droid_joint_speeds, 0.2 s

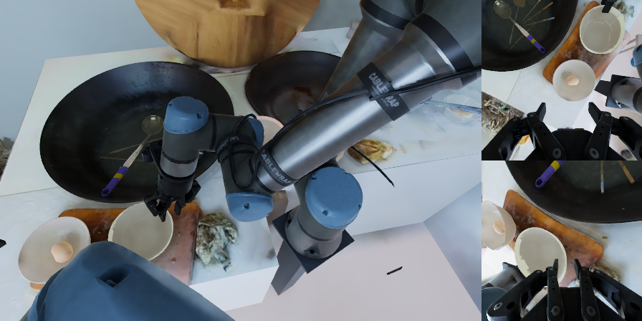R joints -20 -79 -147 -25 100 67, 211 10 94, -3 34 -94, 7 -94 -34, 37. L joints -57 -59 -131 -80 87 113, 300 323 208, 1 -7 -100, -99 -17 0, 88. Camera -122 -1 716, 50 -30 -81, -52 -86 0

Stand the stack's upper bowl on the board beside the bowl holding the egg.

[-0.07, 0.43, 0.14, -0.60, 0.02, -0.07, 0.10, 0.00, 0.00, 0.00, 0.00, 0.00, 0.00, 0.00]
